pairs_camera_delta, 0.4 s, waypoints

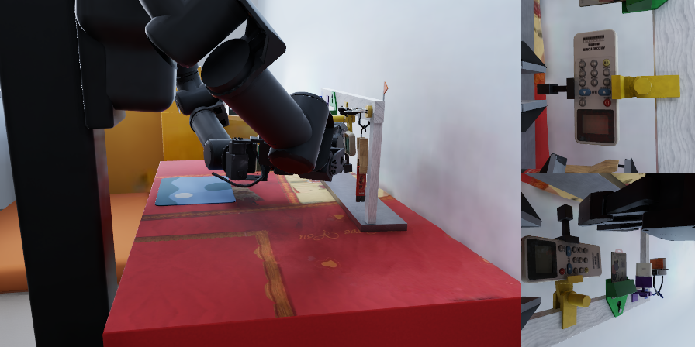R 180 -63 976, 45 -22 87, -1 -97 -24, 66. L 153 -27 1065, 99 4 10, 9 24 -97, 27. Camera 334, 0 -97 -24

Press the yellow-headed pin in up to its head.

R: position x=-13 y=+7 z=-20 rotation rx=-0.2 ry=-0.3 rz=+0.2 grip=+1 | L: position x=-18 y=-43 z=-13 rotation rx=+0.3 ry=+1.0 rz=-2.5 grip=-27
